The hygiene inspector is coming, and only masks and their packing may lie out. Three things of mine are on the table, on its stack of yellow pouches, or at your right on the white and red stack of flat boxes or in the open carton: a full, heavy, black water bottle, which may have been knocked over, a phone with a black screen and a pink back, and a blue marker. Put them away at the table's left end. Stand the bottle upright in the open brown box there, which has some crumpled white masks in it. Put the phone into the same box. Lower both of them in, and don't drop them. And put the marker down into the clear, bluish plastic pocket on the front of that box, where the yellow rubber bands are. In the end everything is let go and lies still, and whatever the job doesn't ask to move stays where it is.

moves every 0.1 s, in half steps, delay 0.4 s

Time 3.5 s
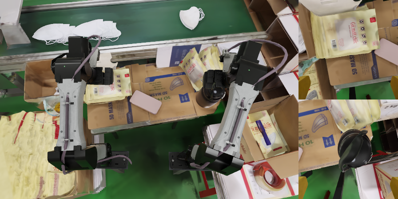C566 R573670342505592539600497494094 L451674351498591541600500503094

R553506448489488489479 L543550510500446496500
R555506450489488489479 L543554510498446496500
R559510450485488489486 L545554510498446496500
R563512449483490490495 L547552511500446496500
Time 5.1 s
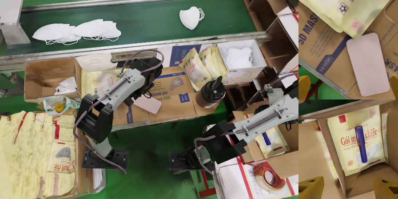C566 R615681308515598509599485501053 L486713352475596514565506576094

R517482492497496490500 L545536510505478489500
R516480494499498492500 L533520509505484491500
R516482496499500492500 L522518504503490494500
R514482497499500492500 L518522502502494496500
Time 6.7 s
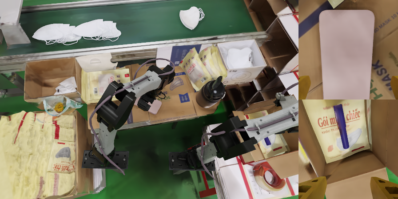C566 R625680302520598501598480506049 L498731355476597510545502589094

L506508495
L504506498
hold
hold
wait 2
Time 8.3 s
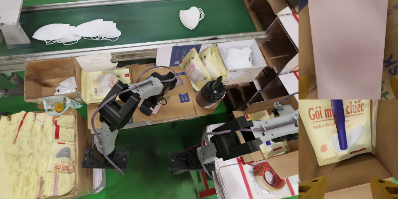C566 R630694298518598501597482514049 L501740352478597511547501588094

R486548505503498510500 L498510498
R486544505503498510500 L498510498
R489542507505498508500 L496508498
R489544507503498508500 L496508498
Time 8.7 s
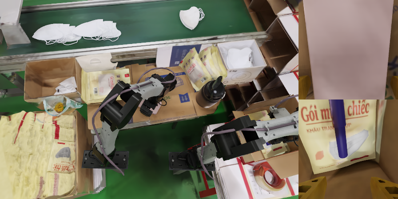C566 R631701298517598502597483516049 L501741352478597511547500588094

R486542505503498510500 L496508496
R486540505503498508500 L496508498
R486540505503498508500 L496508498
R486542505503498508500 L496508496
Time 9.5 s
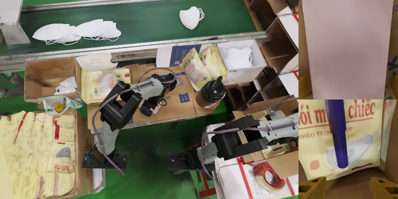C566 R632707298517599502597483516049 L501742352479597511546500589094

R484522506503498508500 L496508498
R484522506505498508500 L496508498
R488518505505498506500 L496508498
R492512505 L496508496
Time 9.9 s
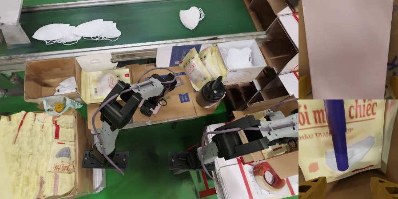C566 R632708298517599502597483516049 L501742352479597511546500589094

R496504502 L496508496
L496508498
L496508496
L496508496
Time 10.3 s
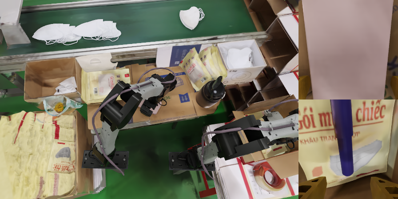C566 R630710298514599503598486516049 L501742352479597511546500589094

R502516500 L496508498498502502460
R504532502 L496508496498502502460
R502538500 L496506496498502502460
R502538500 L496506496498502502460
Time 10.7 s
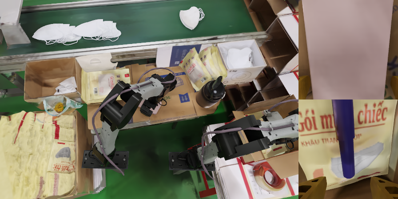C566 R630711299513599504598486516049 L501742352479597511546500589094

R502532500 L496506496496502502460
R502528500 L496506496
R500518498 L507490491
R500508498 L520472484
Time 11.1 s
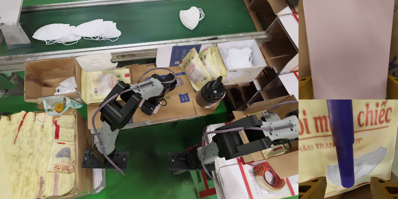C566 R631716299514599504598485516049 L501742352479597512546500589080

L527450485
L534428495
R502502500500500500460 L528406515509498493490
R502504500500500500460 L520392524513500491490
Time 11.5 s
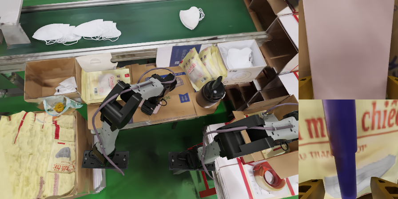C566 R631719299514599504598486516049 L501741350477597510547502588080

R502506500500500500474 L503386528513502491490
R500506500500500502483 L491376529515504488490
R498506500500500502483 L473380533517512486490
R498504500500500502483 L455390535515518484490
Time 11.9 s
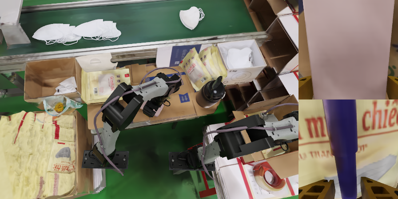C566 R631719299514599504598486516019 L503735346474596504547509588080

R502478500 L437402532513522489490
R504450500 L424414524509526493490
R512424503 L417426514506528495490
R525406506503500490490 L415432511506530495490
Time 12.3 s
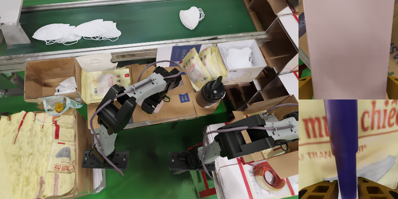C566 R631720299514599504598486516019 L501722348478597507550505586080

R525402506503500490490 L414432509506530495490
R517402504503500492490 L416430508506530495490
R517400506503500490490 L416432508506532497490
R515402505503500490490 L418434508506532497490
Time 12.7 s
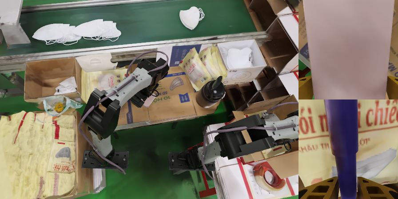C566 R630713298510599503598490516019 L489714351482598510558502582080

R511402505503500488490 L416436506506532497490
R509402505505500485490 L416436506506532497490
R507400505504500483490 L416436508508532497490
R505398506504498483490 L419436510510534497490
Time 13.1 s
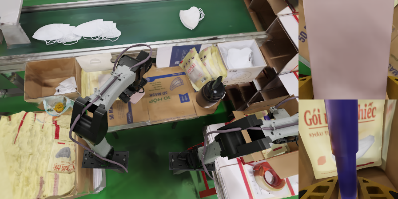C566 R630699298510599504598489516019 L476707353486598511566501575080

R501402508510490475490 L421432514512534497490
R495406511513482469490 L421428516514536495490
R466424520516472474490 L422426520516536494490
R442426526520466476490 L420426520516536496490
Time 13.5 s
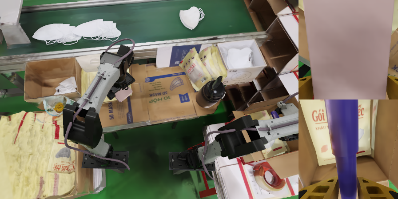C566 R630685298515599505597485516019 L463703353489599509574502568080

R423442534518462482490 L422428520516538496490
R411466539517460492490 L420434522516538496490
R410484543514460499490 L420442524514538497490
R408488545514460501490 L420448524512538499490
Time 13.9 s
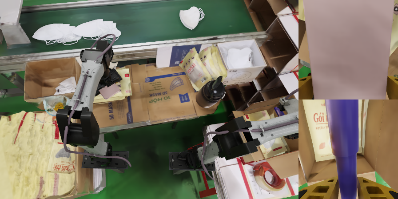C566 R628676300524596513593474525019 L449699355493599509581501559080

R406488546516460500490 L420452524510538499490
R404486544518462498490 L420454524512538499490
R404486544520462498490 L420460524514538499490
R404486542524460498490 L420464522512538499490
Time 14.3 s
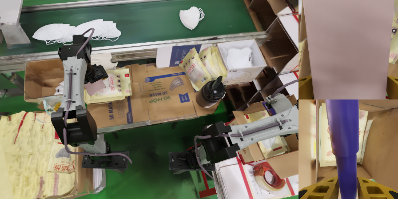C566 R615673305522595524587470539019 L436694357497599510588498548080

R404488542526460499490 L420470522512536499490
R402488544528458499490 L418476524514534499490
R402488544528458499490 L420486522514532499490
R402488544528458499490 L422490520514530501490
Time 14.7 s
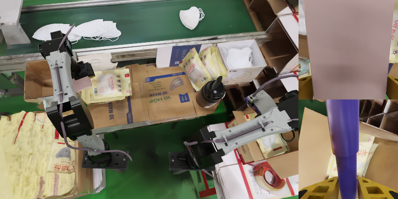C566 R602672311517592536579466551019 L422693359502600509593495536080

R402488542526460503490 L426496521512530501490
R404488542523460508490 L426498521514528501490
R405488540520460514490 L424500522514528501490
R405490538516460520490 L424500522514526501490
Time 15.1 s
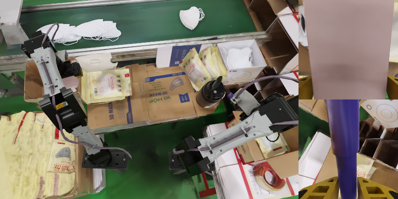C566 R588672317508587549567459562019 L409696362506599509597492525080

R403492536512460523490 L447486517514522501490
R401492534510462523490 L473474513514516503490
R400498530511464525490 L491462509514510503490
R402504528509466527490 L495458511514506503490
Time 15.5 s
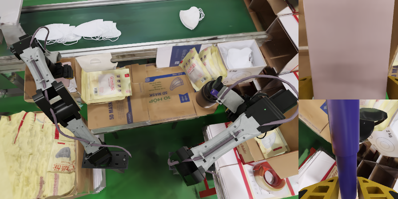C566 R575672323492582557555456571019 L397702365509599508598490515080

R406510527503468526490 L495460509514504503490
R408512527496468522490 L493462509514504503490
R412520523488472519490 L494470505510502503490
R418530522484474518490 L496476500508502503490
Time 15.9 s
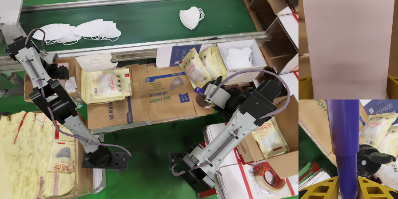C566 R560673329470578555542459581019 L394704366510599508599489510080

R424536520480476516490 L498482498
R425540518479476512490 L500484498
R427542517479476510490 L500486498
R429542515479476510490 L500486498
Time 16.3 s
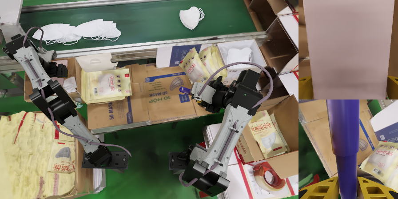C566 R546677334453576545527464589019 L393701367510599512599489507080

R435540515479478510490 L502488498
R441534512483480508490 L502490498
R449524509487484507490
R462510502491490507490
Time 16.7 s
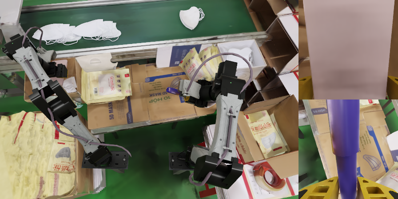C566 R535685338443577528513475596019 L393700367510599513599489507080

R468508501493492507490 L500504500
R468506501493492507490 L500504500
R468506503493490507490
R470504501495492507490 L500504500
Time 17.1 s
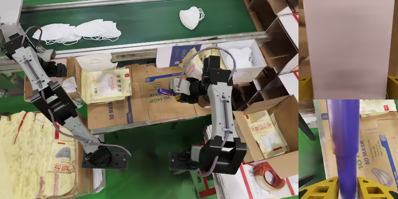C566 R528691341439578515503483599019 L393699366509599514599490507080

R472500503497492506490
R472498503499492506490
R472500503497492506490
R474498503499492506490
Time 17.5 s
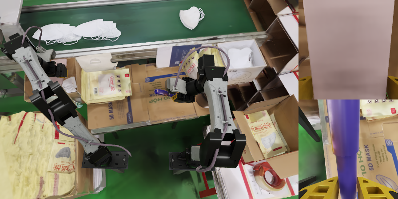C566 R525694342438578509499488599019 L393699366509599514599490507080

R478494502499494506490
R482490502500496504490
R484486502
R486484501
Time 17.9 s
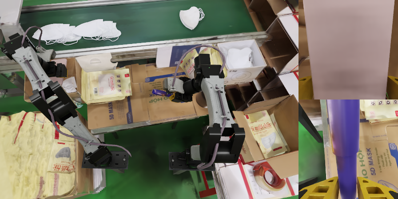C566 R523695342437577505496490599019 L393699366509599514599490507080

R488484501
R488484501
R490486503
R492486505
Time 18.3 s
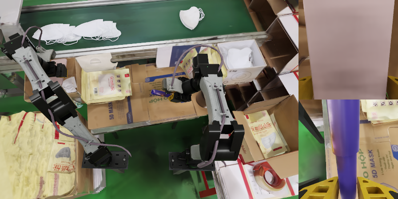C566 R522696342436577504495491599019 L393699366509599514599490507080

R496488504
R498492502
R500496500
hold
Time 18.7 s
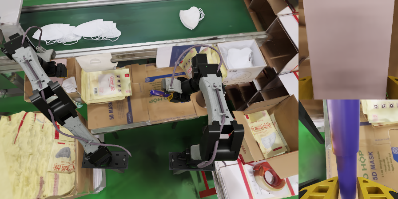C566 R521695342435576503494490599019 L393699366509599514599490507080

hold
L500530500498500498490
L500558500496500496490
L504576496491500495490
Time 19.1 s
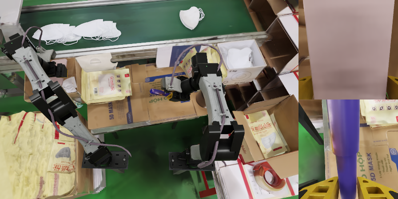C566 R520694343435576504494490599018 L393699366509599513599490507080

L505576493491500493490
L504576496493500495490
L504580496494500497490
L506586495494500497490
L506588495494500497490
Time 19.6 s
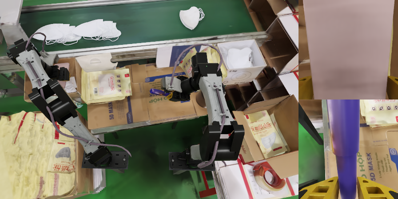C566 R520694343435576504494490599018 L393710366511599511599488507080

L506574495494500497490
L505562493493500495490
L505556493493500495490
L506556495493500495490
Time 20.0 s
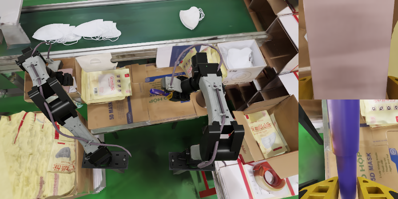C566 R520694343435576504494490599018 L393722367510599512599489507080

L506548495491500495490
L506536495491500495490
L506528495493500495516
L506526495493500495516
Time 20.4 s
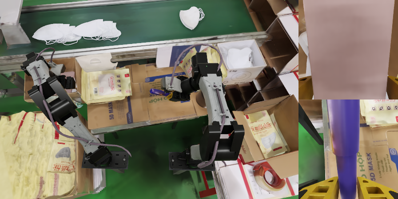C566 R520694343435576504494490599018 L393728366510599512599489507080

L506526495493500495513
L506526495493500495500
L506496495493500495500
L504462498496500496500
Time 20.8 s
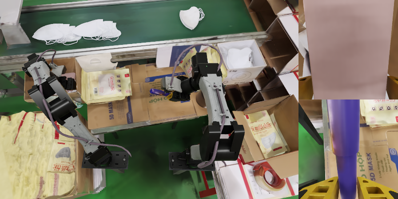C566 R520694343435576504494490599018 L393729366510599512599489507093

L498426504
L490404517507500505500
L489396515507500505500
L489394513509500507500
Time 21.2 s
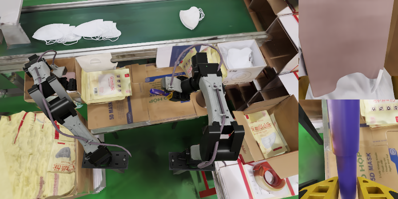C566 R520694343435576504494490599018 L395730364514599507599485508093

L497396512509500507500
L507398507507500505500
L522402502516506500500
L536410500524514496500
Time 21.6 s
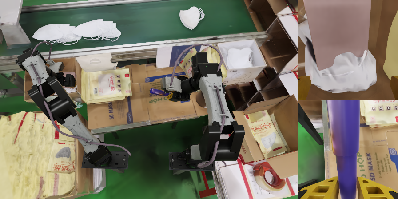C566 R520694343435576504494490599018 L394717365514599507599485508093

L560418492529520489500
L575418488535526486500
L587426481536528482500
L591436481534530480500
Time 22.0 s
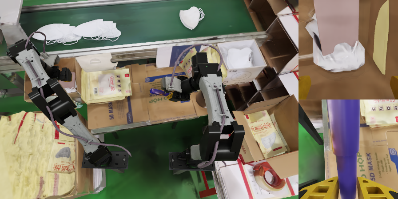C566 R520694343435576504494490599018 L396706364516598509598483507093

L591442483534532480500
L593444485534532480500
L595444484536532480500
L599444484536532480500
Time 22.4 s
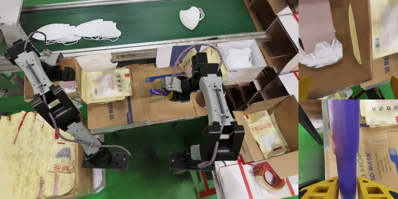C566 R520694343435576504494490599018 L407696361526594520597475494093

L599446484536532480500
L599446482536532480500
L600450480536532480500
L600450480536532480500
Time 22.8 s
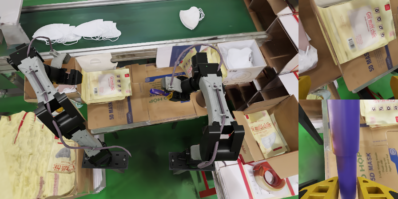C566 R520694343435576504494490599018 L420690358539587529592467477093

L600452478536530480500
L600454478536530478500
L600456476536530478500
L598458478538530478500
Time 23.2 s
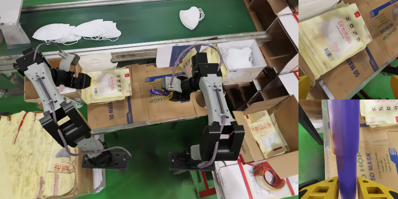C566 R520694343435576504494490599018 L433685355551578535584463460093

L598458478538530478500
L598460476538528478500
L598462476536528476500
L598464472534528477500
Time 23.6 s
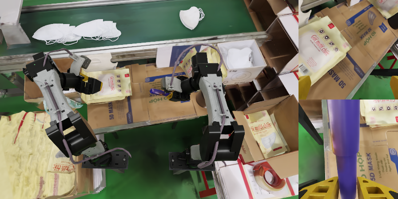C566 R520694343435576504494490599018 L448681351564567538573461444093

L598466470534528475500
L595468468529526473500
L595470464525526471480
L595472462521524472480
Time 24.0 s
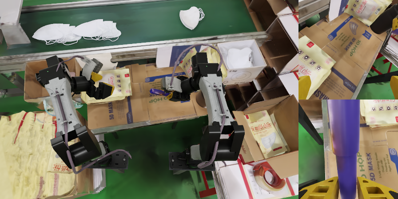C566 R520694343435576504494490599018 L462678348575554538561467428093

L595476460517524470489
L594478456511524469500
L592488455503526470500
L590500455499526472500
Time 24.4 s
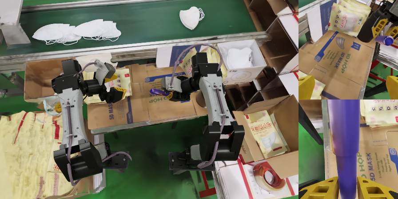C566 R520694343435576504494490599018 L476676346584540536546480413074

L579518466488516479500
L564528474477508486500
L547530487473498495500
L526522497480494498500
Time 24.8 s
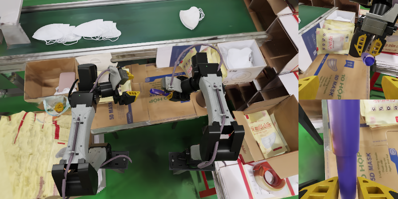C566 R520694343435576504494490599018 L492673343593522529530496405073

L520520504486492501500
L519522506490492501500
L519524506492494503500
L515524507492492503500
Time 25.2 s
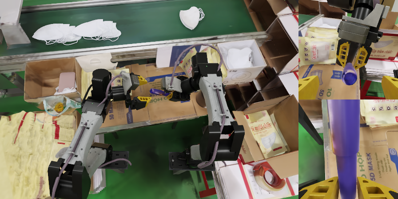C566 R520694343435576504494490599018 L501676339596518521524489403073

L515520507496494502500
L515518507496494502500
L515518507496494502500
L513518505496494502500
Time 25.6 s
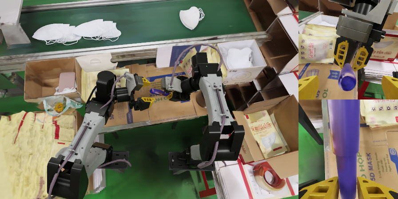C566 R520694343435576504494490599018 L504679339596518522524486404073

L509514505496494500500
L504510504496496500500
L502508504496496502500
L502506502
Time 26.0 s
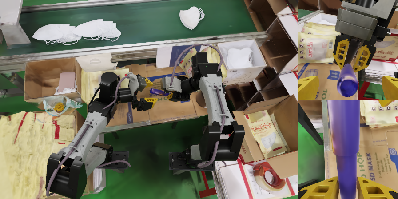C566 R520694343435576504494490599018 L507681340596518522525487404073

L502504502
hold
hold
hold
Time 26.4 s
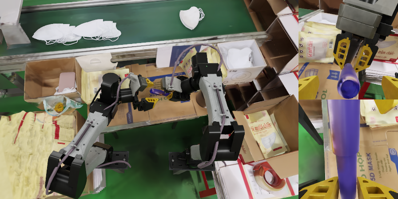C566 R520694343435576504494490599018 L507682340596518523525486404073

hold
hold
hold
hold
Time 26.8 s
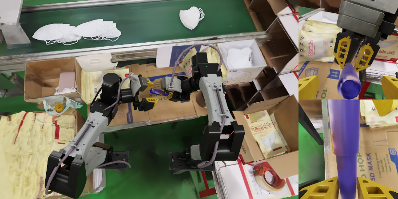C566 R520694343435576504494490599018 L507682340595520524527485405073

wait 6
L502490500
L504484502
L504482504
L503480506
L501478508506498497460
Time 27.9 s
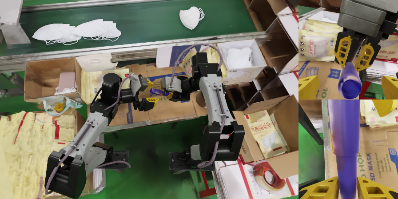C566 R520694343435576504494490599018 L507683340595520524527485405073

L501478508506498497460
L501478508506498497460
L501478508506500497466
L502480504506500497478
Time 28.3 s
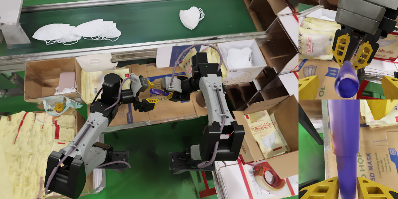C566 R520694343435576504494490599018 L508683340595521523527483405052

L502480504506502497480
L502482502506502497480
L502484502506502497480
R500506498500500500535 L502486502
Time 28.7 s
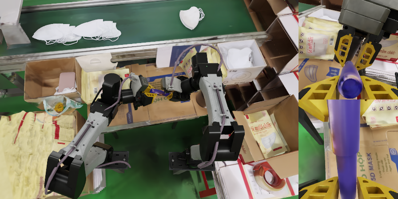C566 R520694342435576504494490599018 L508683340595521524528483406021

R500506498498500500535 L502486500
R500506498498500500524 L502494498
R500506498 L499520494492502503490
R518484496 L477506490492500503490
